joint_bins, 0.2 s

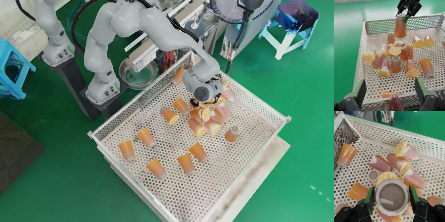R joints -48 27 -26 -111 60 119 -128, 311 -758 134, 59 17 -79, 30 -95 2, 63. L joints -30 35 -11 -103 -88 130 132, 456 -372 177, -19 -90 -38, -98 20 1, 88. Camera -459 -1096 1399, 36 30 -88, 65 -76 0

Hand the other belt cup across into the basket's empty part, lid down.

124 135 127 135 136 134 137 67 130 128 127 126 125 124 131 254
